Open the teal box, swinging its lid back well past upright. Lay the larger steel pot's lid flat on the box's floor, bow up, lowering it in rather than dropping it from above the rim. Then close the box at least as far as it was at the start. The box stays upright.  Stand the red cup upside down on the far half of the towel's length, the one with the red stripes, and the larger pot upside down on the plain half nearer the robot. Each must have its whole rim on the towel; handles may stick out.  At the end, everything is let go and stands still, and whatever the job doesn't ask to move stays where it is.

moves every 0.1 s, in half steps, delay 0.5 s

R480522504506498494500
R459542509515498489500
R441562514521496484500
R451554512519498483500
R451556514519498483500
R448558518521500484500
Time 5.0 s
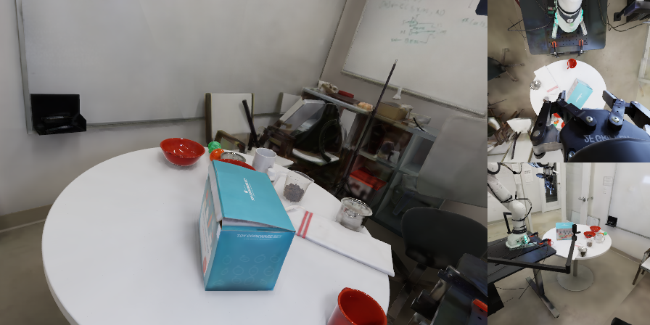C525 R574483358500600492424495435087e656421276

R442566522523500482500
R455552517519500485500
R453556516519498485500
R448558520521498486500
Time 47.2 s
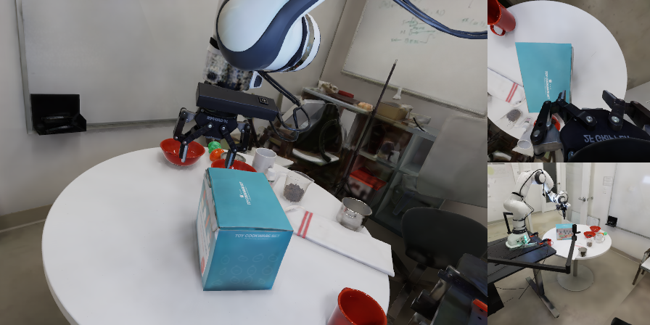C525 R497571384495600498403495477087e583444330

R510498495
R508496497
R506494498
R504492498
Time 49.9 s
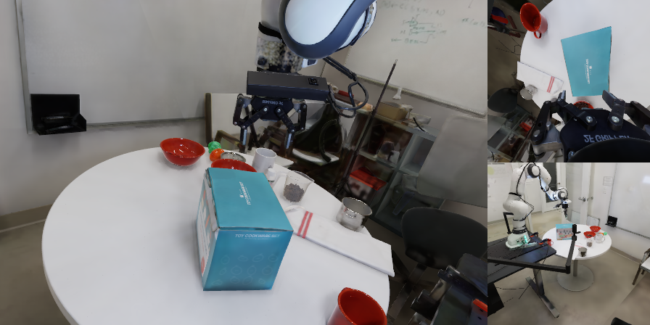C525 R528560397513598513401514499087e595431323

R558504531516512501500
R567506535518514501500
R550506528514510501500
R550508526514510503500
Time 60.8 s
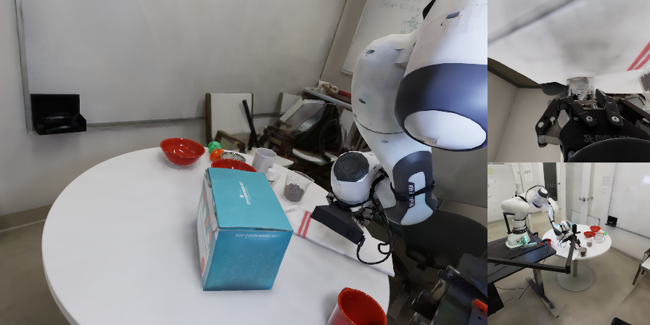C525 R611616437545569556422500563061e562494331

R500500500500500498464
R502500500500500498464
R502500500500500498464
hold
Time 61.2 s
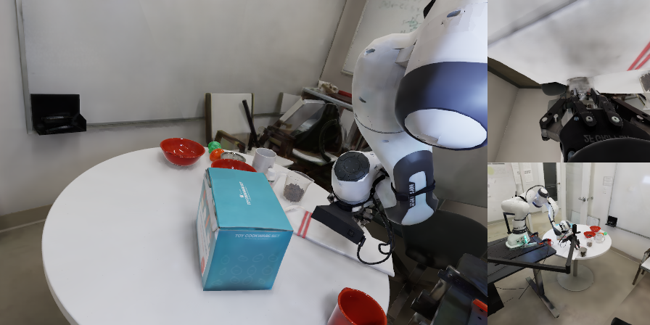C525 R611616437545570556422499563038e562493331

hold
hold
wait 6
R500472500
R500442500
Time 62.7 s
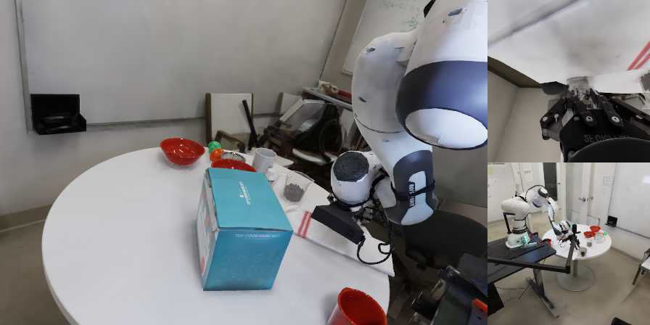C525 R611615437546569556422500563036e561492330

R505480492483462461490
R506480494483462461490
R508480497483462459490
R510482499483462459490
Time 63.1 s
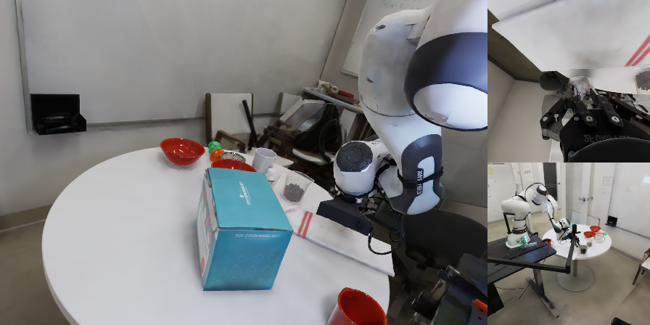C525 R611608437547568557417511554036e561488329

R510484501483462457490
R510484501483464457490
R508484501483464457490
R508484501483464457490
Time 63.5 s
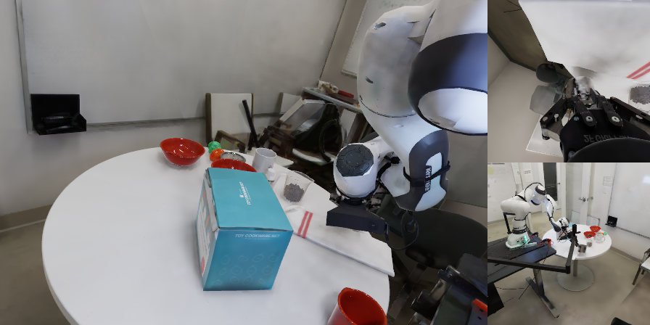C525 R611606434548565559413532536036e559488325

R508484501481466456490
R508484499481466454490
R508486499481466456490
R506488494481468456490
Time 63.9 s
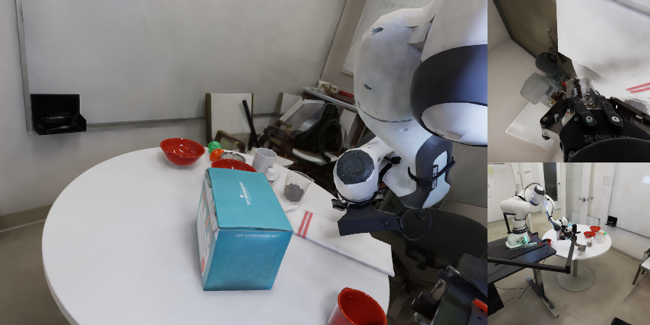C525 R612604432550561562416552516036e558489321

R508488495481468456490
R508490495481470454490
R507492492479470454490e497498488
R507494490479472454490
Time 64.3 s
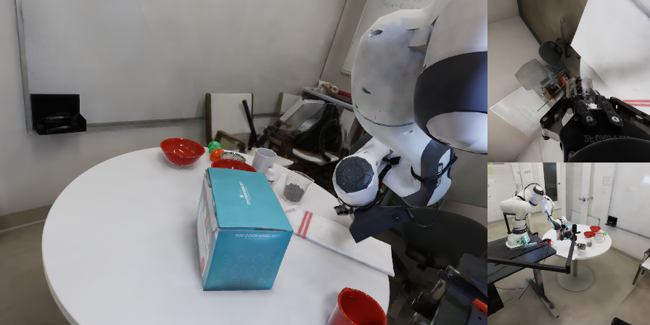C525 R613603431552556565429570497036e557489318

R505492490477472456490
R505490488477474456490
R505488486477476456490
R505486484477476456490
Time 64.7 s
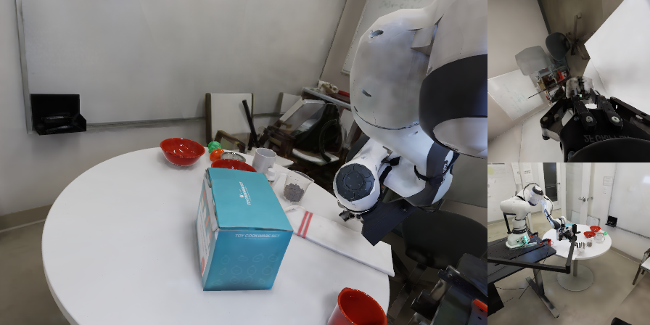C525 R613601430553552567445581481036e556489315

R505488484475478456490
R505486484475478456490
R505488484475480456490
R505488482475480456490
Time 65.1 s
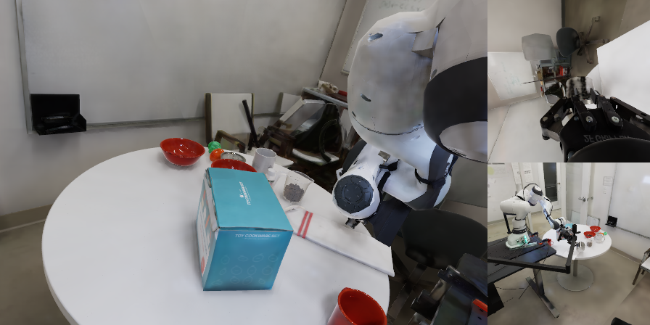C525 R614600429554546571473589463036e556490313

R505488482477480454490
R507488483477482454490
R507488483475482454490
R507488483475484454490
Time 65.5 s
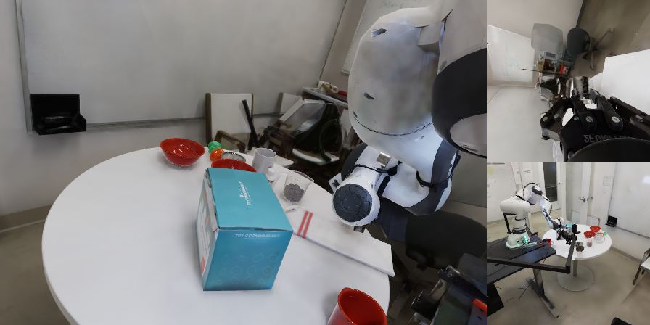C525 R615599427555541573500587451036e556488312

R507488483475484454490
R509488483475486456490
R509490483475486456490
R509490483475486454490
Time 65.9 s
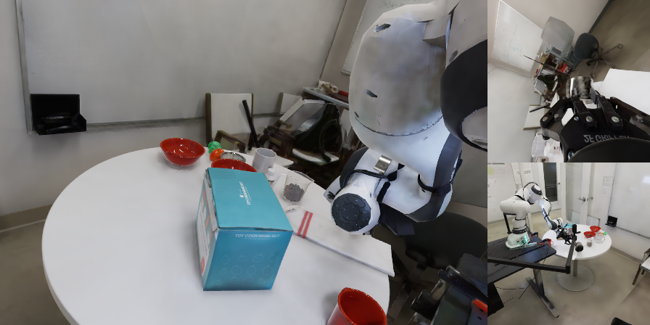C525 R615598425556536575526578443036e556487311

R509490483475486454490
R510490481475488454490e504480504
R510490481475488454490e504480504
R510492481475490454490
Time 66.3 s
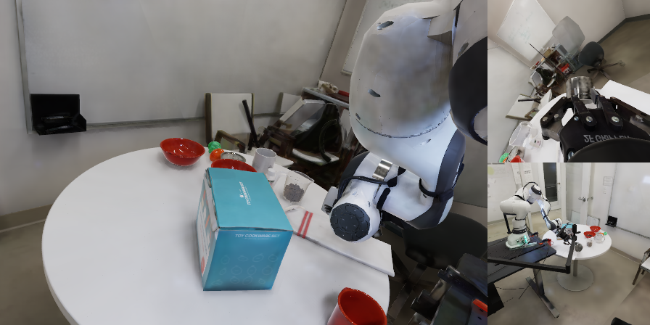C525 R615597423557531576550561438036e556486310

R511492483475492454490
R513496483475492454490
R515500485475494454490
R515500487482498469490
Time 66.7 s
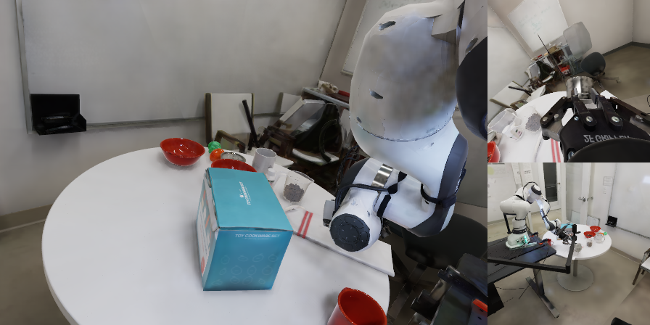C525 R616596421557527578566542437036e555486309

R515500491489502483490
R514500495494506494490
R514500497498506498490
R514500497498508500490
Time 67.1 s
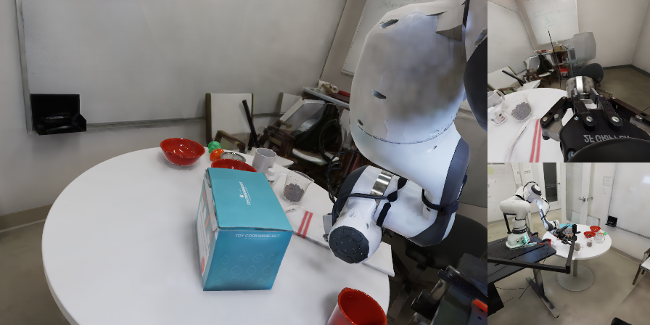C525 R616595419557521579578515440036e555485308

R514500497500508502490
R514500497500508502490
R512502497500506502490
R506502496
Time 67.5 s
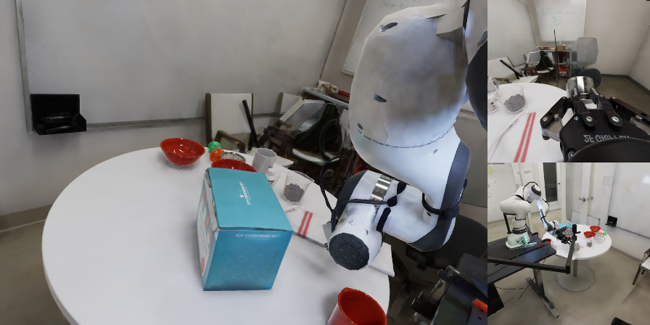C525 R616595418557519580582500442036e555485308

R502502496
hold
hold
hold
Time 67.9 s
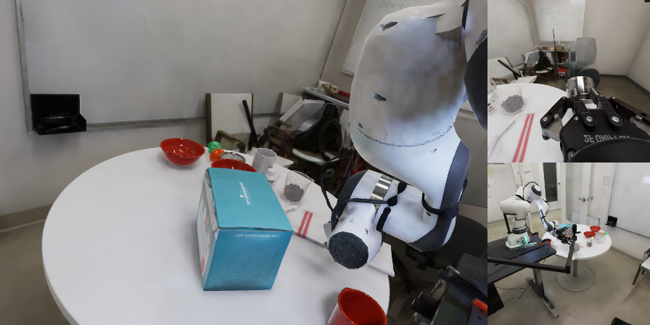C525 R617595418558519579581499441036e555485308

hold
hold
R500524502
R500548502
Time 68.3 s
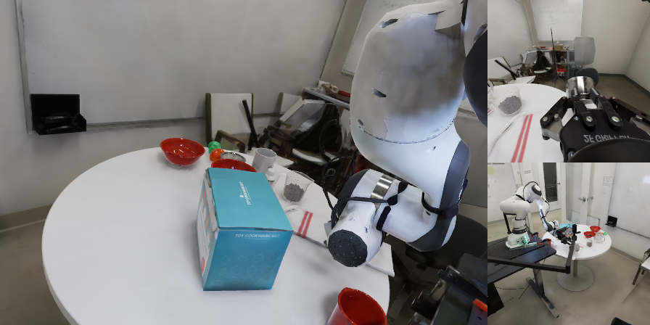C525 R618595418559519578580500440036e556484309

R490558493496500504490
R483560489489498507490
R479558486487498511490
R475558484483498515490
R473566480479498518490
R470578474474498522490
R468586471470498524490
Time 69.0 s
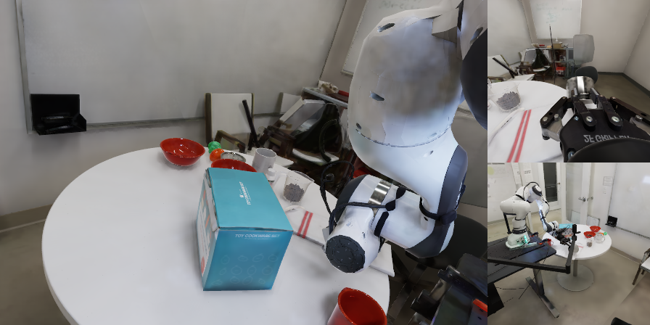C525 R617600415560521577579499439036e556485310

R470592470468498526490
R476594474468498526490
R482588479472498524490
R485582485476500522490e508514547
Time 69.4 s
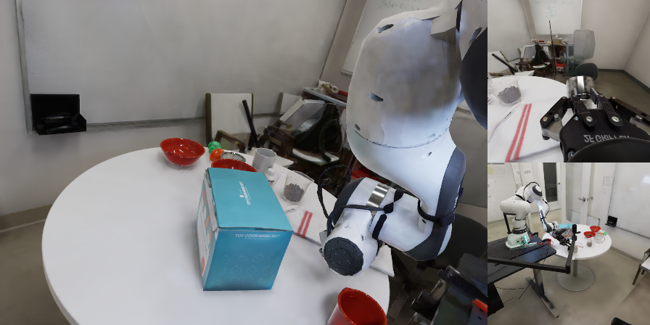C525 R615603413559526576579499439036e556485310

R489568489481500517490e507516541
R491564491483500515490
R493562491483500515490
R493566489481498517490
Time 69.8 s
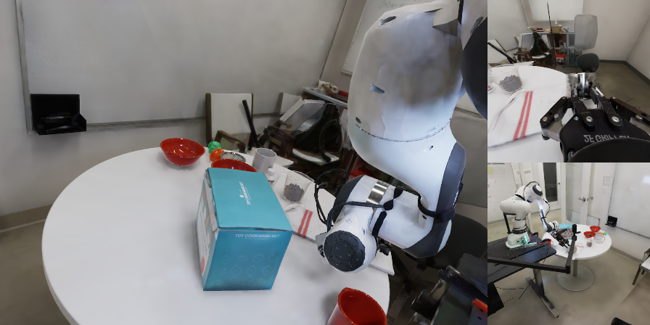C525 R612609410557536574580499439037e556484311

R491570487481498517490
R491574487481498517490
R491572487481500517490
R493570487481500515490
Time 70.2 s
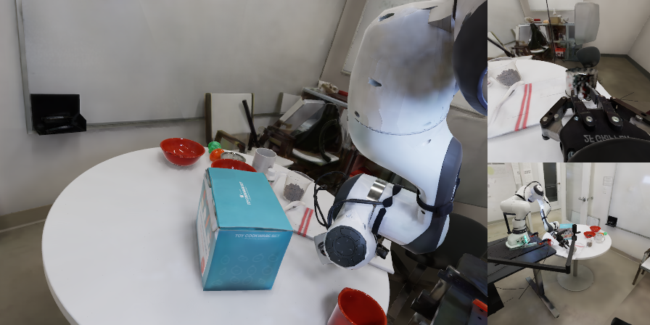C525 R611613409555543571579499439036e557483315

R495566490483500513490
R497562490485500511518
R499556492487498509518
R499552492489498507518
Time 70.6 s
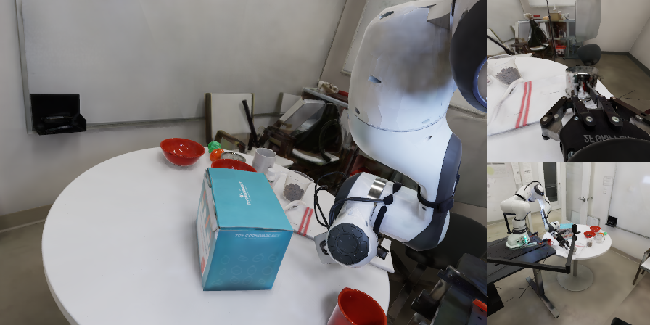C525 R611615409554546571580499440036e558483316

R502542496492496505512
R506530500496498504500
R506518502
R502506504
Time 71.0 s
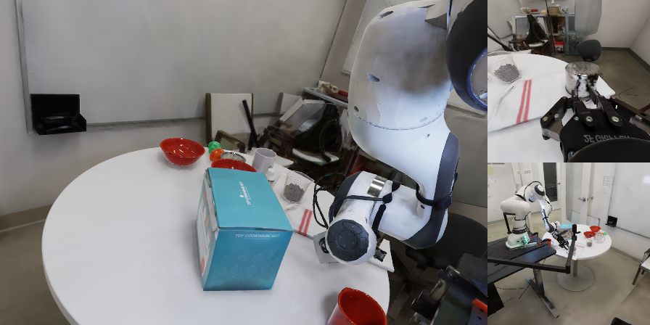C525 R610617408553550568579500439038e558483318

hold
R498494502
R498492502
R498492500
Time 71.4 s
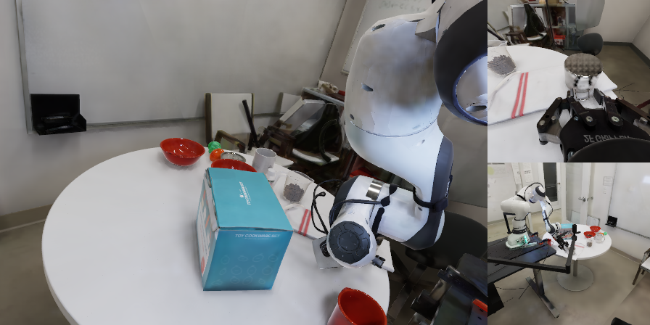C525 R610622407551555566579499439053e558486320

R498492500
R498492500
R498492498
R498494498
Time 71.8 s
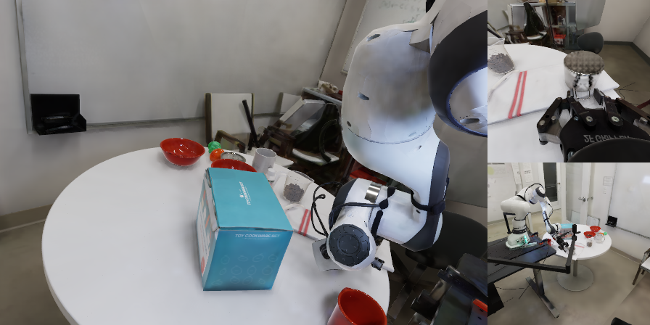C525 R610624407551555566580499440053e558488320

R498494496
R500496496
R502496496
R504496496
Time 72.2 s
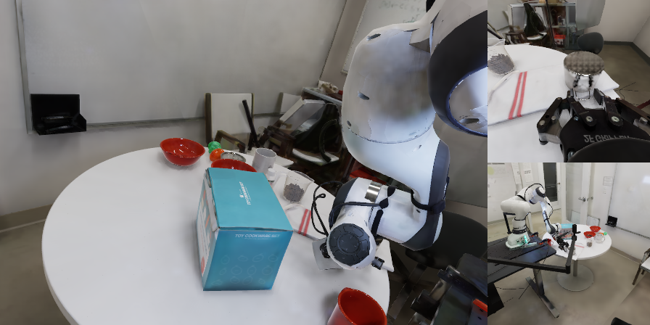C525 R610624408551555567580500439053e558488320

R504496496
R502496496
R500498496
hold
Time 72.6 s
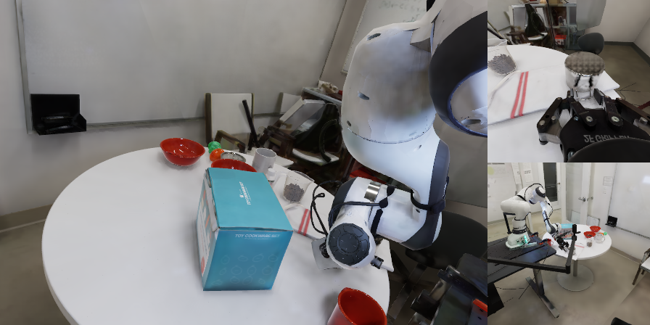C525 R610624408550555567580500440053e558488319

hold
hold
hold
hold
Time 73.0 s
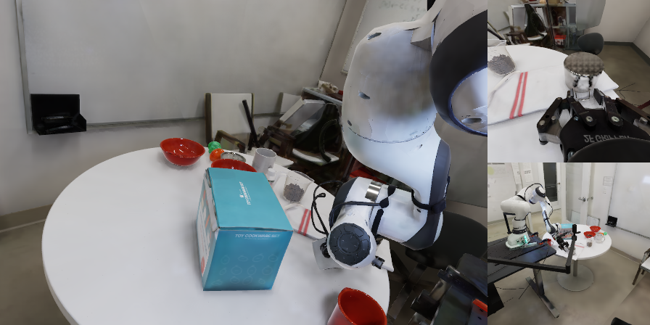C525 R610623408551554567580500440053e558488319

hold
R487480483
R476460468
R473458464497512510500
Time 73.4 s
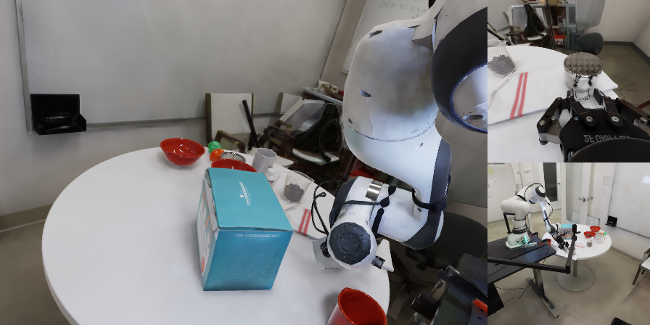C525 R610623407551555567580500439053e558487319

R477458464493524517500
R484466471490536525500
R492476473486544529500
R494484473484548529500
R494488471482550529500
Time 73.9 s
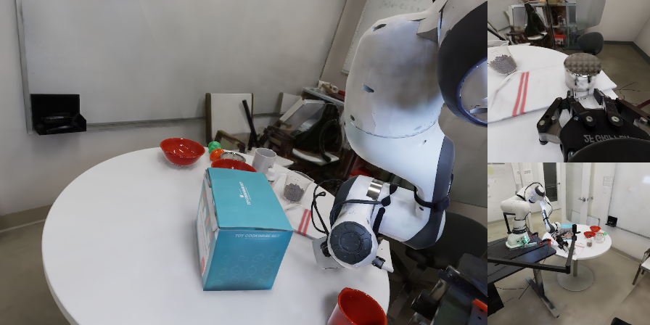C525 R609622406550555567580500440053e558486318

R490492469482550529500
R488490469484550527500
R486488469484550523500
R488488469484552521500
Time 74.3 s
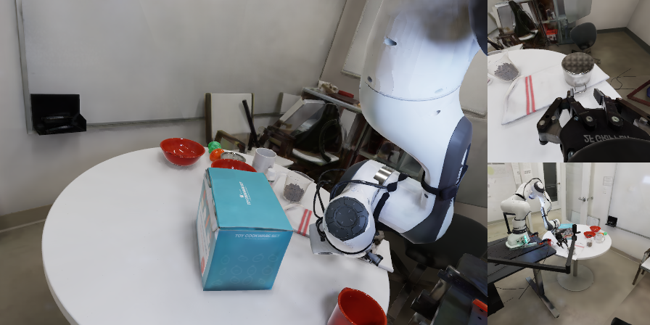C525 R604617401552563557569508428053e561474320

R488488469485552517488
R490488467485552515488
R490488467485552513491
R490490467485552511500
